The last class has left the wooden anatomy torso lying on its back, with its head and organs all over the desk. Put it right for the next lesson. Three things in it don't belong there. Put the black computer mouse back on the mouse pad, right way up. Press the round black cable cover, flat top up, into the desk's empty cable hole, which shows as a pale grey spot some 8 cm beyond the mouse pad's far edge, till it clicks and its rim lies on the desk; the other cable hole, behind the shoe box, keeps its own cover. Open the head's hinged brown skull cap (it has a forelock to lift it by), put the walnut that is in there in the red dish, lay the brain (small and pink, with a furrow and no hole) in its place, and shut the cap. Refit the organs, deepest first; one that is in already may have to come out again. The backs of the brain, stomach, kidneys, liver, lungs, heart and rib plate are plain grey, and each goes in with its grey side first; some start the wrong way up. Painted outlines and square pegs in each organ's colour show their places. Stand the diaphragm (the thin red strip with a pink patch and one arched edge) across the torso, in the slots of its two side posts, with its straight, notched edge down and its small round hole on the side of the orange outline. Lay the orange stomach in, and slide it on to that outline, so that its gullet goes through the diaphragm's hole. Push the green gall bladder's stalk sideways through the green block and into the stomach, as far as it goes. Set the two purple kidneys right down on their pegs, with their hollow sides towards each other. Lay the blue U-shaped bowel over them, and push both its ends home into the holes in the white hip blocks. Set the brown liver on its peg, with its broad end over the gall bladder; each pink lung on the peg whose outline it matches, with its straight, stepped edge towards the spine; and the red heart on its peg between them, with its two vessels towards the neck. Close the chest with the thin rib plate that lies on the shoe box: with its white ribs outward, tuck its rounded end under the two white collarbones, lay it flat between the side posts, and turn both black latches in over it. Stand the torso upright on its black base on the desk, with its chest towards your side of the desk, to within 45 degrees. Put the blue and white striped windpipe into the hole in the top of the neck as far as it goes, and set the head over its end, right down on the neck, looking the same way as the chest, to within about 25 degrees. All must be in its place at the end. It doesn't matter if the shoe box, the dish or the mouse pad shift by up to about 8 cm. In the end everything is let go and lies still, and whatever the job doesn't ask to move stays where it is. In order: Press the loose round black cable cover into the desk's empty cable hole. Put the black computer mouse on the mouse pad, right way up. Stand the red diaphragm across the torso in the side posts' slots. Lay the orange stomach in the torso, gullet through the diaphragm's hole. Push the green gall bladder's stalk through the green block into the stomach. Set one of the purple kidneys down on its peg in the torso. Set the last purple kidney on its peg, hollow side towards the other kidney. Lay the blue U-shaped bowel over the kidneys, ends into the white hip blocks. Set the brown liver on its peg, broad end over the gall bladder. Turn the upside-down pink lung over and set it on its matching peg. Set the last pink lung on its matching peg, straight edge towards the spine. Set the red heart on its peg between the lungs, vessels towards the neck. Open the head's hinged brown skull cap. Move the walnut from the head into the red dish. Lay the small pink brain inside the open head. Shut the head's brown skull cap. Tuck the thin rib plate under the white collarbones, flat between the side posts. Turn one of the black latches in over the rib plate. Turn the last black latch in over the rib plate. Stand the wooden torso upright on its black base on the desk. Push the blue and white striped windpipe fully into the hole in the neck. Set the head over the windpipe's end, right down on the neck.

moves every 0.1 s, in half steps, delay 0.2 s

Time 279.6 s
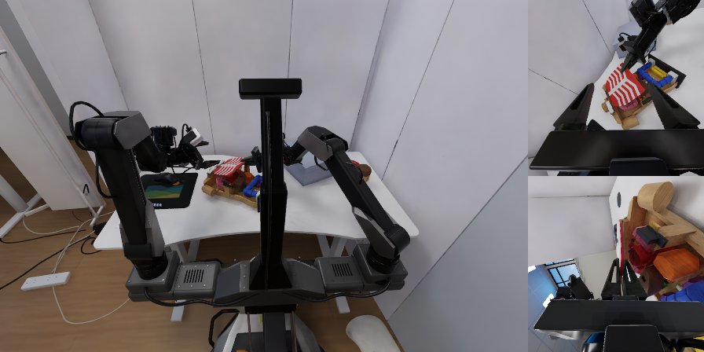C537 R479639452408531524528595485005 L456611429569530566558532425089

R500508500 L476546545451486468500
L473546542451486468500
L473546539453486467500
L471544536454486468500
L471546533455488470500
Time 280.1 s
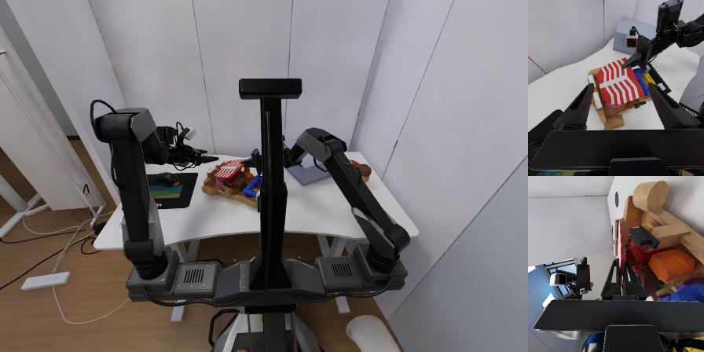C537 R479641452408531524528595485005 L451621439573535559567481428089

L472538529461488473500
L476536524465490478500
L480530520471492482500
L482524519476492484500
L488514511486494491500
